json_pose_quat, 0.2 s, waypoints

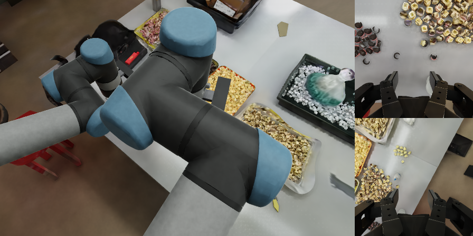R 753 -37 320, 0 0 -100, -92 -40 0, 50. L 753 259 85, 0 0 -100, -6 -100 0, 54. Camera 561 -177 822, 35 29 -89, 64 -77 0
{"right": {"position": [0.753, -0.037, 0.320], "rotation": [0.001, 0.838, -0.546, -0.001], "gripper": 0.050}, "left": {"position": [0.753, 0.259, 0.085], "rotation": [0.001, 1.000, -0.029, -0.001], "gripper": 0.054}}

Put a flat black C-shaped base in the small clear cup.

{"left": {"position": [0.780, 0.301, 0.044], "rotation": [0.000, 1.000, -0.029, -0.001]}}
